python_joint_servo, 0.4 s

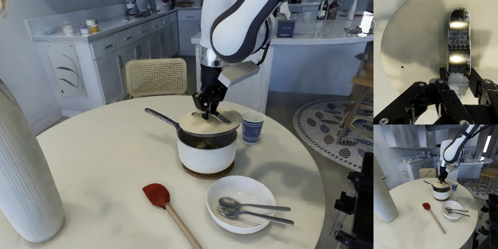R joints -10 27 3 -118 -8 151 9, 621 -77 195, 11 -5 -99, 18 98 -3, 28. Camera 282 495 537, 52 -69 -50, -81 -58 -4
arm.servo_j([-0.179, 0.463, 0.061, -2.053, -0.133, 2.633, 0.156])
arm.gripper.move(0.028)

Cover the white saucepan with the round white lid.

arm.servo_j([-0.181, 0.473, 0.063, -2.040, -0.132, 2.631, 0.151])
arm.gripper.move(0.000)
